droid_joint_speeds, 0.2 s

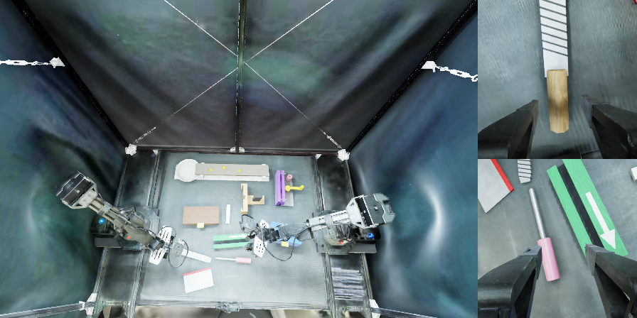R joints 9 -4 37 -6 15 39, -72 -45 126, -9 65 -76, 90 -27 -33, 39. L joints -32 -24 64 6 38 -22, -91 296 54, -6 -21 -98, -97 25 0, 40. Camera -218 -1 1239, 44 -1 -90, 2 -100 2

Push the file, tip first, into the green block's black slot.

[-0.13, 0.24, 0.20, -0.23, -0.82, -0.45, 0.36, -0.01, 0.01, 0.00, 0.00, -0.01, -0.01, 0.36]
